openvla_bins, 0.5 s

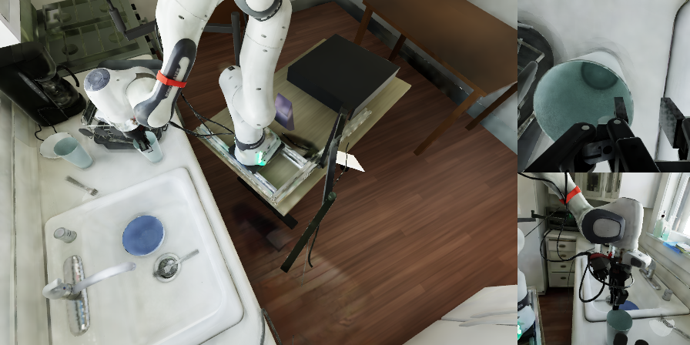R -417 -101 920, -4 38 93, 46 83 -31, 32. Camera 904, 0 -48 -87

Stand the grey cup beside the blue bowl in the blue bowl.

127 132 138 128 128 128 80
